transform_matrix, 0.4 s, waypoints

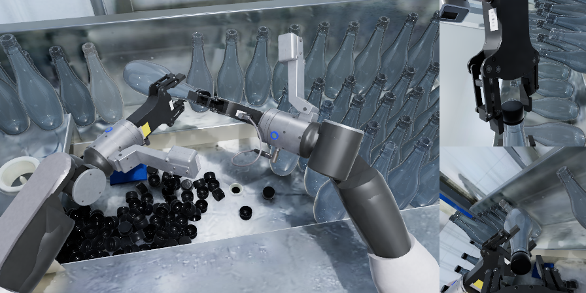R 590 -26 299, 72 66 -21, 37 -63 -69, 45. L 642 12 284, 73 -68 -2, -13 -11 -98, 36. Camera 107 26 746, 63 -11 -77, -16 -99 0
right matrix: 0.584 0.366 0.724 0.590 -0.422 -0.625 0.657 -0.026 0.693 -0.689 -0.210 0.299; gripper: 0.045
left matrix: -0.669 -0.134 0.731 0.642 -0.722 -0.114 -0.682 0.012 0.175 -0.984 -0.020 0.284; gripper: 0.036

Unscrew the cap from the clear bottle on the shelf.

right matrix: 0.583 0.368 0.725 0.590 -0.423 -0.624 0.657 -0.025 0.694 -0.689 -0.208 0.300; gripper: 0.036
left matrix: -0.669 -0.134 0.731 0.642 -0.722 -0.115 -0.682 0.012 0.175 -0.984 -0.020 0.284; gripper: 0.000
